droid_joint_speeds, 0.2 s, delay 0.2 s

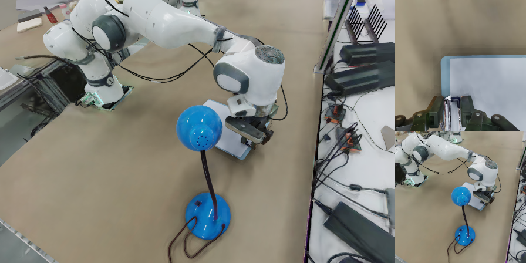R joints -4 65 -5 -48 5 110 97, 774 -80 36, -5 2 -100, -97 23 6, 25. Camera 851 -542 648, -35 55 -75, 90 42 -12

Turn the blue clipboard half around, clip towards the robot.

[0.01, 0.00, 0.00, 0.01, -0.01, 0.00, -0.03, 0.76]
